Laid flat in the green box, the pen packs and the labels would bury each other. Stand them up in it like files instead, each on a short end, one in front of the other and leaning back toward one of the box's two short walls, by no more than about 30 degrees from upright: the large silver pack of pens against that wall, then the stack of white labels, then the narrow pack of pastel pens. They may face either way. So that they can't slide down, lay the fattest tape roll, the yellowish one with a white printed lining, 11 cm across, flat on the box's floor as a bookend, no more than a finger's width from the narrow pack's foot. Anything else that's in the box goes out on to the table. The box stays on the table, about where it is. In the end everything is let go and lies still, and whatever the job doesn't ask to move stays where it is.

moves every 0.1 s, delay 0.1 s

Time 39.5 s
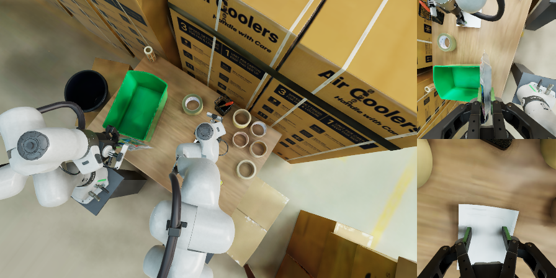C580 R501800303503599512595501467060e492653217 L418708284516597515464520409013e295659234

R449503449490501502500 L491512599484496516490
R450503447490501502500 L494518601486496516490
R450503447490502502500 L495523601487496516490
R451503447489502502500 L496529601489496516490
R452503447489502502500 L498534601490497515490
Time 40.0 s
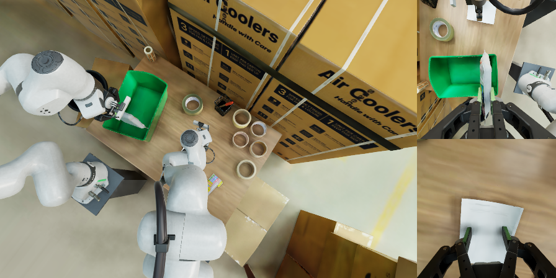C580 R483800290500600505595501468060e486649213 L414709315508600494464497407013e314643246

R452502448489501502500 L501539598491497514490
R452502448490501502500 L505543595491497513490
R452502449490501502500 L510548592493497512490
R453502449490501502500 L513552590495498512490
R453502449490501502500 L514556582497498511490
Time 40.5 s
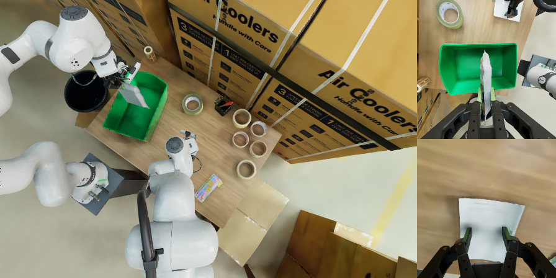C580 R466800276497600497595502468060e481645208 L415719345502598483466484407013e342635262

R453502449490501502500 L513559576498498510490
R454502449490501501500 L509563565500498509490
R455502450490501501500 L504566556501498508490
R459502454490501501500 L497567544501498507490
R463502457491501501500 L493565535501497507490
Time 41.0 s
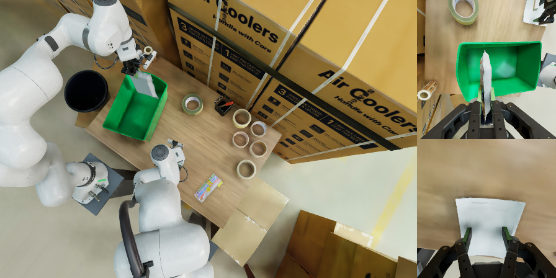C580 R448799260494599488594502467060e475643204 L423736365497598479466479408013e371640275

R471502464492501501500 L489557527502497506490
R477502470493501500500 L488550521502497505490
R485502477494501500500 L487538517502497504490
R491502483495501499500 L486529514501497504490
R495502486496501499500 L485523512501497504490
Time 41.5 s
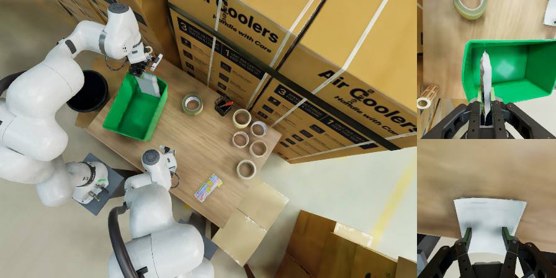C580 R440799254492598484594502467060e473642202 L424747369496598479466479408013e379644280

R497502488496501499500 L485520512502497504490
R497502489496501499500 L486519512502497504490
R497502489496501499500 L486519511502497504490
R497502489496501499500 L486518509501497504490
R497502489496500499500 L489514506501498504490
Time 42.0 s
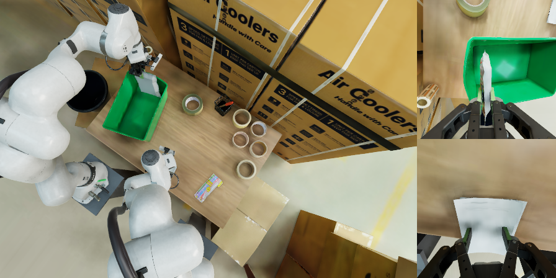C580 R440800253492598484594502466060e473642202 L423750371495598479467479408013e380645281

R497502490497500500500 L494508502
R498502491497500500500 L497502500
R498502492 L499498498
R498502492 L499497498
R498502492 L499496498
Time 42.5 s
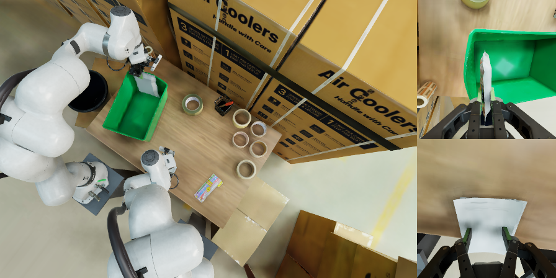C580 R440800253492598483594501466060e473642202 L421753372492598480468478408013e381646282

R498502492 L500496498
R498502492 L501496498
R498502492 L501497497
R498502492 L500498497
R498502492 L500500497
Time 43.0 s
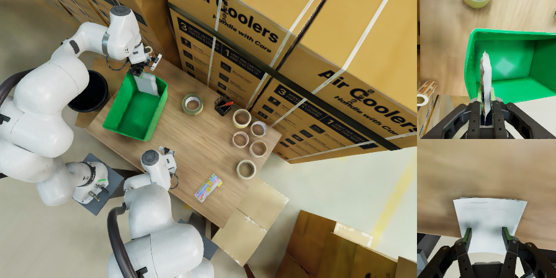C580 R440800253492598483594501466060e473642202 L421752372492598480469479407013e381646282

R498502492 L499501497
R498502492 L499501498
R498502492
R498502492
R498502492
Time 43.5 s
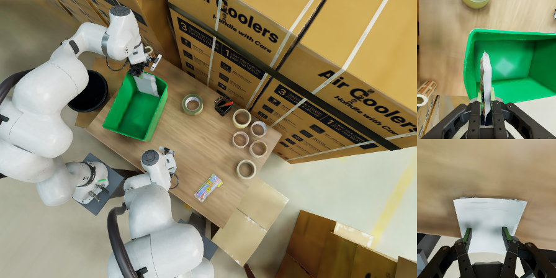C580 R440800253492598483594501466060e473642202 L421752372493598480469479407013e381646282

R498502492
R498502492
R498502492
R496502489 L501503502
R494502486 L502507503498500500490
R492502483 L503512506497500501490
R491502481 L505518509496500501490
R493500484 L506522512495500501490
R494498488 L508523514495500501490
R497490493 L508521514495501500490
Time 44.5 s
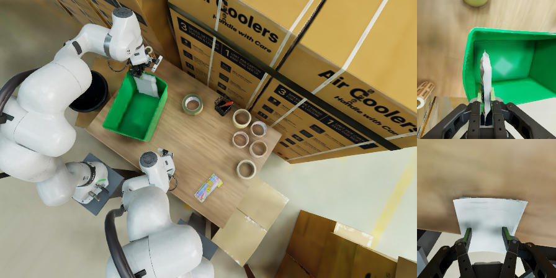C580 R438800250492598482594501466060e472641201 L420756372491597479470477407013e382647283

R499482498 L508518513495501500490
R506470503 L507514510495502499490
R514459509500500499500 L506510508496502498490
R530450518501501499526 L505506507496502498490
R542445524502502499526 L505504506496502498490
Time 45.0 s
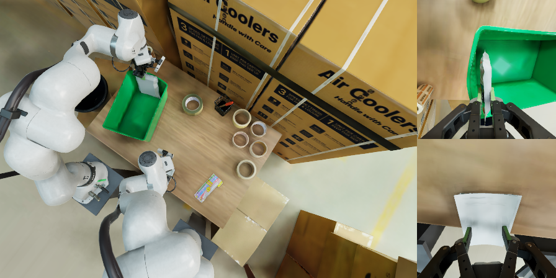C580 R439794249492598480593500464061e471639195 L421761374490597477472475407013e386651286

R556442530502504499523 L505504506496502498516
R565441533502505499514 L505504506496502498516
R570440533502506499505 L505503506496502498516
R571440531502507499500 L504501506497502498507
R574444524502508498500 L503494507
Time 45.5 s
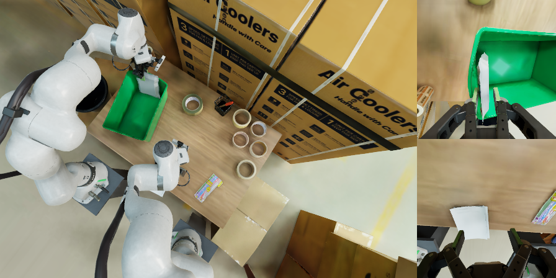C580 R461774260491598484589500454086e471635180 L422761375491596475470474408029e387651287

R577448517502509498500 L504486507
R578465501502511497500 L506475505
R578479488502512496500 L508467504
R570503470502512496500 L512463492501500500500
R561522456502512496500 L516460479502500499500
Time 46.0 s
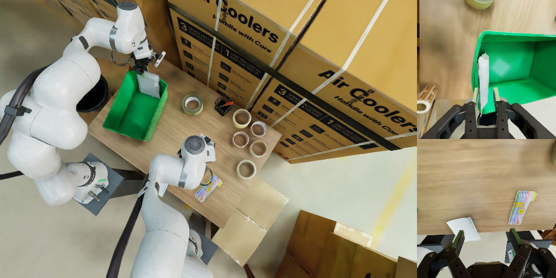C580 R485763263489599488580502440086e472634173 L424755376492596475469473409028e386651287

R547538449502510496500 L521460457504500499500
R536546446503509495500 L525460439506499500500
R526545451503506495500 L524463422507499499500
R519541457503505496500 L522466413509499497500
R515532468502503497500 L517470410511499495532
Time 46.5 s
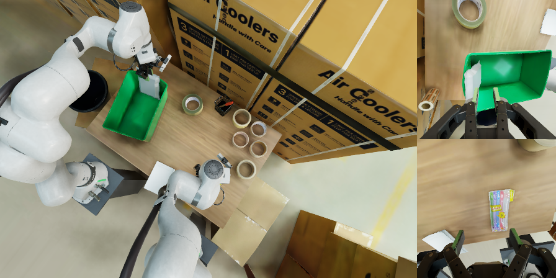C580 R499778246490599491569500428086e473634171 L434741362492597479468477408028e379644278

R512526476502501498500 L512473408513499493532
R510516488 L506475406514499492529
R509508496 L503476405516499491521
R508503502 L499479405517499489512
R508501504 L496481405519500488500
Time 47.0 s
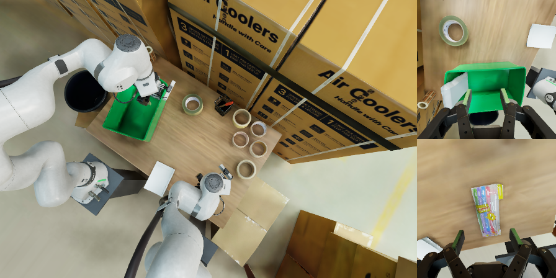C580 R501786237492599492566499425086e474634172 L442728328496600496466495406061e351635261

R507500504 L491484406520500488500
R507500504 L488486407521500487500
R506500503 L484490408523500486500
R504501503 L481493410524501485500e412535458
R502501503 L478498412526501485500e415542461
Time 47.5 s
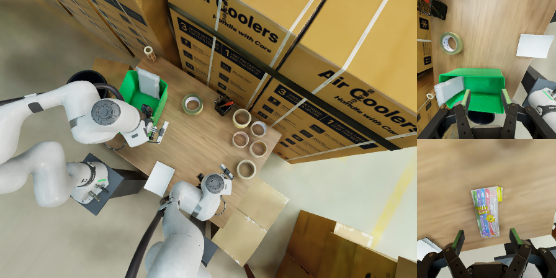C580 R502786237492599493568500426086e474634172 L441721298505598518465519408060e325638249

R501500503 L475501415527501484500
R500500503 L473507419529501483500
R500499502 L472510422530502482500
L470517426531502482500
L469522430531502482500
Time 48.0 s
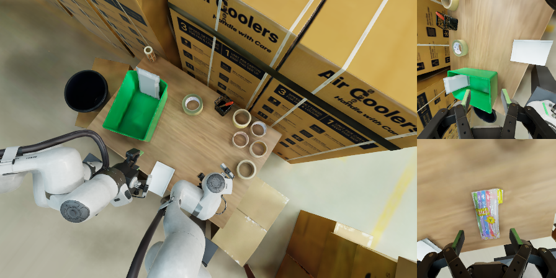C580 R503786238492599494568500427086e475634173 L434721264519585550468553422060e302651237

L469530435531501483500
L471536438531501483500
L475545444529501485500
L478553447526501486500
L484559454522500489500
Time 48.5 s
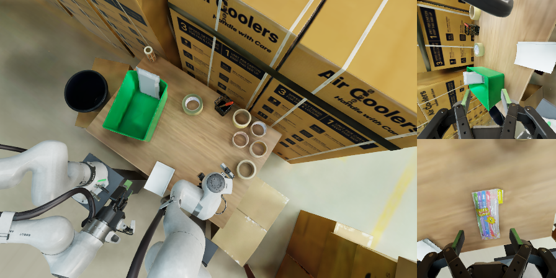C580 R503786238492599494568501427086e475634173 L422734238537547580482588457060e295661228

L489563458519499491500
L495567465516498493500
L498569469514497494500
L502573475513497493500
L505576480513498493500
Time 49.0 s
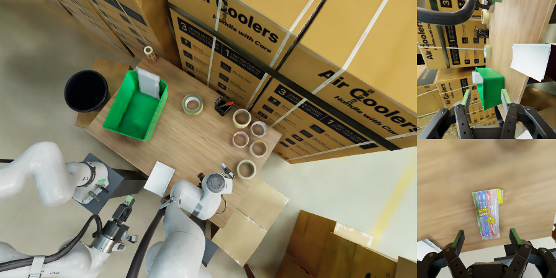C580 R503786238492599493568500427086e475634173 L419756227542523588489597479060e305665207

L510576486513499492500
L515575491514500491500
L521569495512501491500
L524565498511502492500
L526555502508503493500
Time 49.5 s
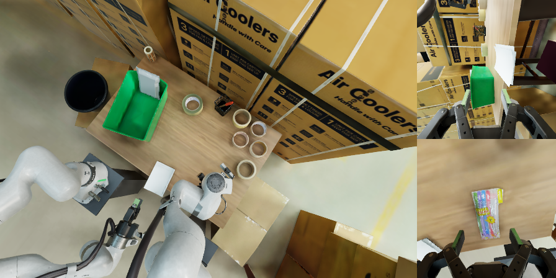C580 R502786238492599493568500427086e475634173 L420783224540509591494600493060e315686185

L525547505505503494500
L523535508502503494500
L521525510500502495500
L516516506499502496500
L512510501498502497500
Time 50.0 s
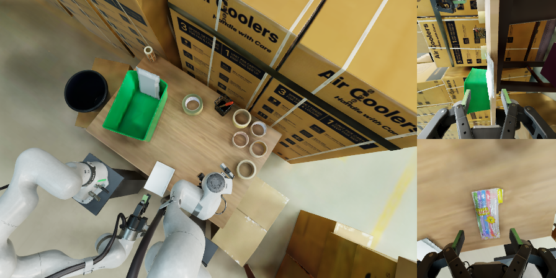C580 R502786238492599493568500427086e475634173 L425797228541500591497600502060e318706178

L508507497497502497500
L506506496497502497500
L506506496497502497500
L506506497497502497500
L506504497497502498500
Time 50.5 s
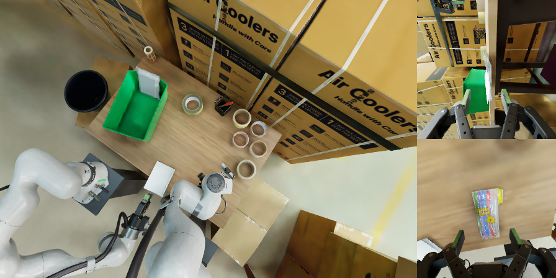C580 R503786238492599493568500427086e475634173 L427798229541499591498600501060e319708177

L505502498
L503500499
L502499499
L501498499
L501498499
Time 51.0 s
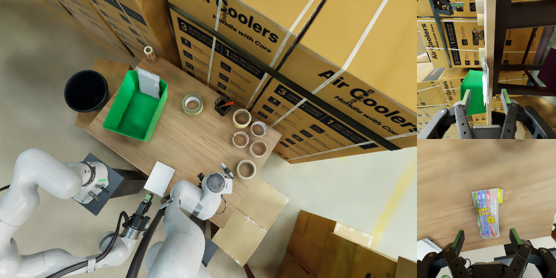C580 R503786238492599493568500427086e475634173 L428799228542501591500600499060e319709177

L500498499
hold
hold
hold
hold
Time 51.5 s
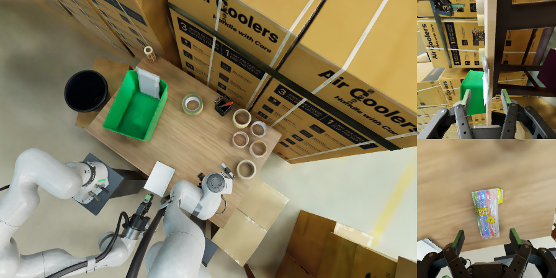C580 R503786238492599493568500427086e475634173 L428799228543501591500600499060e319709177

hold
L500499502
L500499502
R500508500 L502499507501499500490
R501515500500498500500 L504499512501499500490
R502526500 L508500520501499501493
R503536502500496500500 L512501525
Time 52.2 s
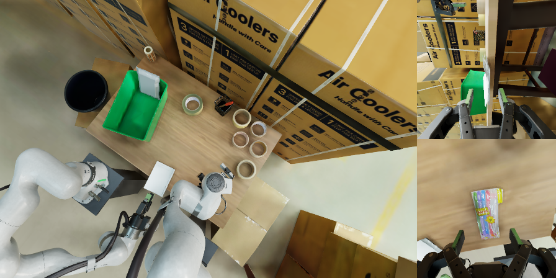C580 R503787238492599493568500427086e476634174 L428798229542500591501600500050e318710177

R503540502500496500500 L513501527500498501500
R503541503500496501500 L512502526
R502535504501497501500 L510503521499498502500
R502528506 L507503515499498502500
R502520507 L504503509499498502500
